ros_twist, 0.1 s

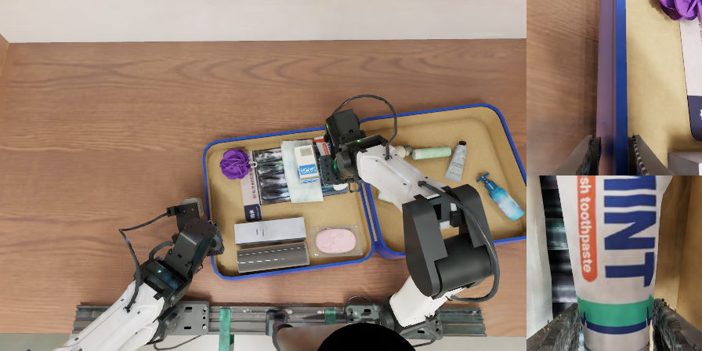R 341 -146 43, 20 3 -98, 14 -99 0, 42. L 206 160 44, 64 -16 -75, 13 -94 31, 15. Camera 18 16 914, 34 2 -94, 1 -100 -2

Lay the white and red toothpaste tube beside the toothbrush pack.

right_twist: {linear: {x: 0.001, y: -0.002, z: -0.004}, angular: {x: 0.00, y: 0.00, z: 0.00}}
right_gripper: {position: 0.048}
left_twist: {linear: {x: 0.000, y: 0.000, z: 0.000}, angular: {x: 0.00, y: 0.00, z: 0.00}}
left_gripper: {position: 0.008}
